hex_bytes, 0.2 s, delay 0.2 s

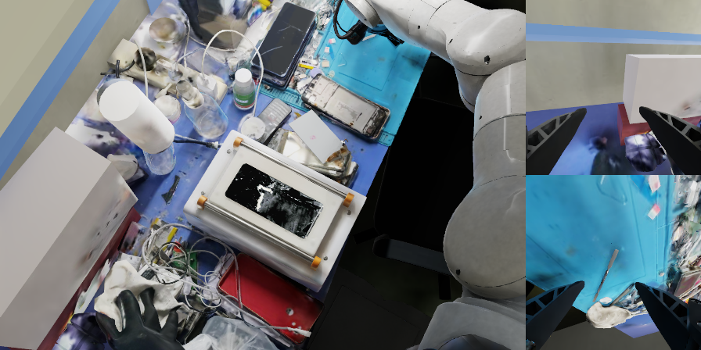R 262 963 720, 23 89 39, -66 -14 73, 82. L -334 790 -45, -78 26 57, 59 -2 81, 82. Camera 1012, 0 93 35, 100 0 0

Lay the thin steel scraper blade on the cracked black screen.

7F7805805800800800001800800800800800800000
